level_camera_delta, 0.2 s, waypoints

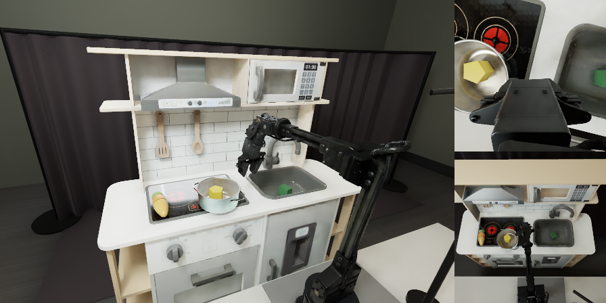R 71 296 596, -17 97 19, 82 3 57, 30. Camera 443, 1 37 93, 100 -3 0

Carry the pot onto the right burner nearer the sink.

R483501491499498497501
